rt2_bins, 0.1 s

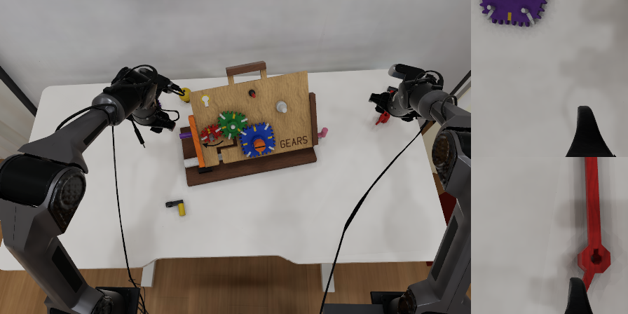R 513 -389 82, 38 -15 -91, -39 -92 -1, 42. L 431 261 173, 22 22 -95, -34 -89 -29, 43. Camera 14 -10 873, 41 6 -91, 2 -100 -6

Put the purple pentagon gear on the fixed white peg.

0 128 128 128 128 128 128 148 137 132 124 123 126 137 143
